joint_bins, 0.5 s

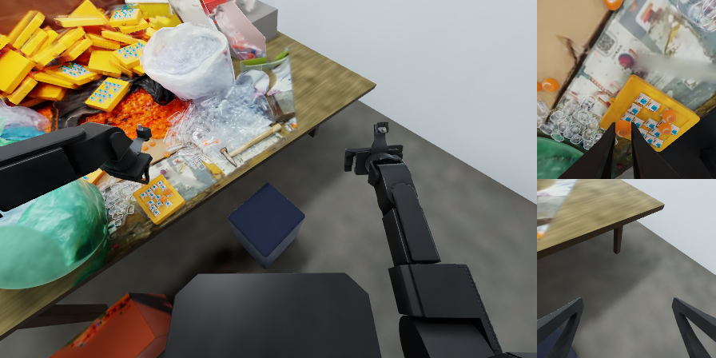R joints -6 9 1 -85 -1 0 35, 608 -271 71, 83 -9 -55, -1 -99 14, 99. L joints 42 -54 -71 83 71 16 -67, 514 360 60, -1 0 -100, -23 -97 0, 17. Torso joints 200. Base. Camera 221 27 584, 49 -2 -87, -1 -100 2

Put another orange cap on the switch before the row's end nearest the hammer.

128 128 128 128 128 128 128 253 108 132 142 171 138 236 130 31 128 128 128 128
